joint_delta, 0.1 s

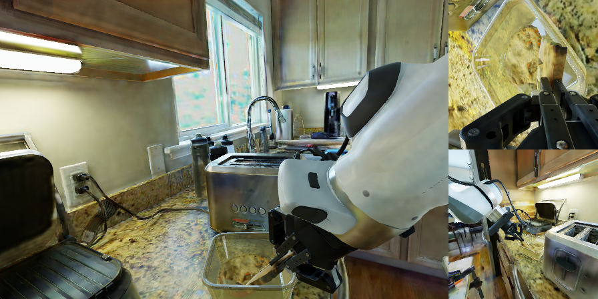R joints -23 -15 37 -159 -90 164 30, 431 81 84, 58 -27 -77, -73 24 -63, 9. Camera 319 399 341, 53 -83 -17, -85 -52 -8

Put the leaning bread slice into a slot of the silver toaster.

R511486495494523504480499
